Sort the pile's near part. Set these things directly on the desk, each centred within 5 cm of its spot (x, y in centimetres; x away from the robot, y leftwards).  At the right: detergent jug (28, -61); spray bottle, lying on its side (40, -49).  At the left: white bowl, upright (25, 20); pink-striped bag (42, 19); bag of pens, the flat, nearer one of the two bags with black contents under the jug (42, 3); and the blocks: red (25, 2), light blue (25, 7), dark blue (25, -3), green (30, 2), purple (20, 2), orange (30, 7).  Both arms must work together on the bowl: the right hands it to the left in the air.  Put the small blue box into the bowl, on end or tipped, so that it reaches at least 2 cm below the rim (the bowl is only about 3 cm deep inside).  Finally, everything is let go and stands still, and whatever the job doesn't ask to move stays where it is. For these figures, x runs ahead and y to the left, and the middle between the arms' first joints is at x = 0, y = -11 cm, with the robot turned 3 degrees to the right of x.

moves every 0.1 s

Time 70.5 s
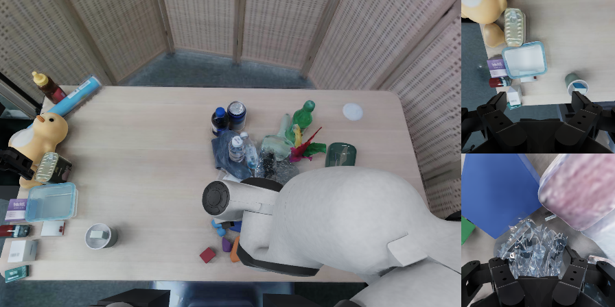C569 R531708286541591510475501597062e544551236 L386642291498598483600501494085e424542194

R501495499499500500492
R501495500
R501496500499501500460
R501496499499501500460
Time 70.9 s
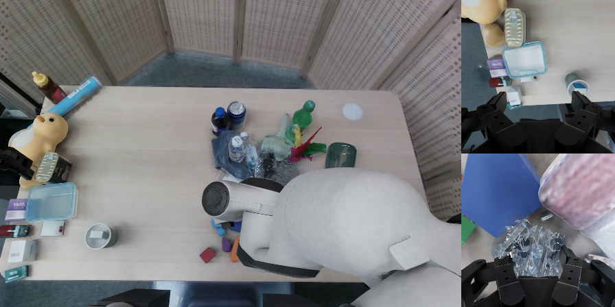C569 R531707287541591510475500597055e544551236 L386642291498598483600501494085e424542194

R501496499499501500460
R502497498499501500460
R502497498499501500460
R502497498
R502497498
R502497498
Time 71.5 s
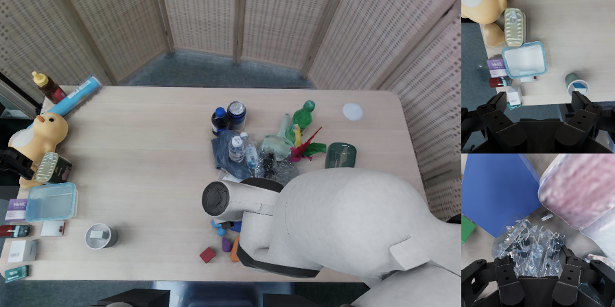C569 R531707287541591510475500597054e544551235 L386642291498598483600501494085e424542194

R502497498
R502486497
R503476496
R503463495
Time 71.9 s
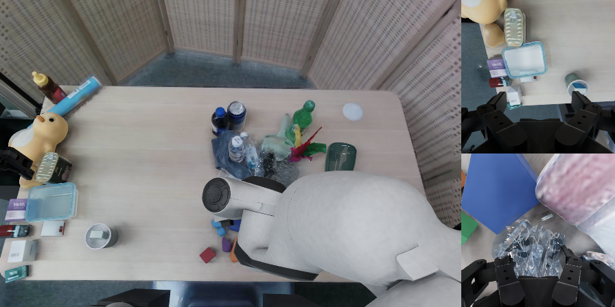C569 R531705287540591509477501597054e544549233 L386642291498599483600500494085e424542194

R504454495
R504456494
R505461494
R506475494
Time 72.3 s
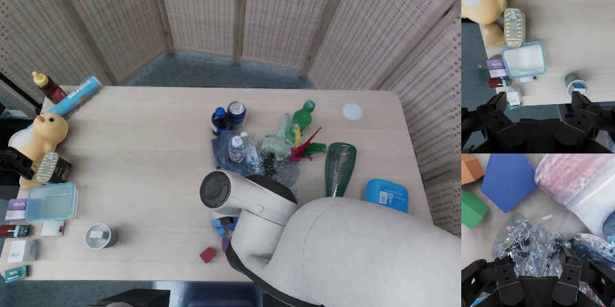C569 R530693287539591509476500597054e546545221 L386642291499599483600500494085e424542194

R506486494
R506495494
R504499494
R504500495
